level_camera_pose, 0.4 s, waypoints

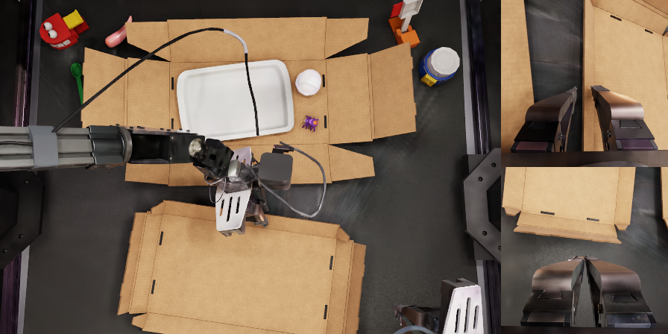R 214 574 -138, -39 90 19, 4 -20 98, 0. L 23 698 -5, 49 75 -44, -12 -45 -89, 16. Camera 717, 0 99 12, 100 0 0
R553644216461590519504480598000 L506675249549575456488455411016

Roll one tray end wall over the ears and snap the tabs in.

R554644216461590518503482598000 L506674248549575456488455411000
